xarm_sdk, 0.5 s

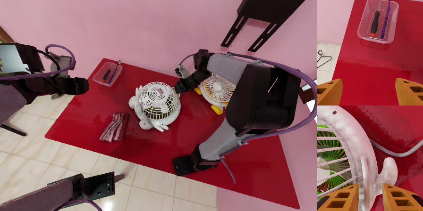R 356 -236 86, 19 36 -91, 31 -90 -29, 24. L 392 226 171, 66 -18 -73, -27 -96 0, 59. Camera 25 -7 568, 46 -19 -87, -20 -97 10
right.set_servo_cartesian([355.7, -236.4, 86.2, -162.1, -16.7, 13.6])
right.set_gripper_position(221)
left.set_servo_cartesian([391.5, 225.9, 171.1, -179.9, -43.3, -15.5])
left.set_gripper_position(540)

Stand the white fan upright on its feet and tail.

right.set_servo_cartesian([355.5, -235.2, 85.2, -162.0, -16.7, 13.3])
right.set_gripper_position(0)
left.set_servo_cartesian([391.5, 226.0, 170.8, -179.9, -43.2, -15.5])
left.set_gripper_position(545)
